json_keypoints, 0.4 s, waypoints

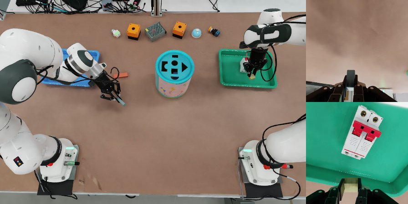R 446 -549 73, -41 -11 -91, 26 -97 0, 29. L 280 219 73, -52 -57 -64, 74 -68 0, 15. Camera -98 3 1024, 36 2 -93, 1 -100 -2
{"right": {"points": [494.9, -536.1, 182.0, 439.3, -524.9, 73.4, 451.9, -572.5, 73.2]}, "left": {"points": [341.9, 286.6, 150.5, 292.8, 206.8, 73.4, 266.7, 230.7, 73.4]}}

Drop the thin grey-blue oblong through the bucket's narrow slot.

{"right": {"points": [493.9, -536.0, 181.5, 442.0, -539.0, 72.9, 447.1, -558.4, 72.8]}, "left": {"points": [367.1, 237.2, 243.4, 317.9, 160.5, 164.6, 307.9, 176.4, 157.9]}}
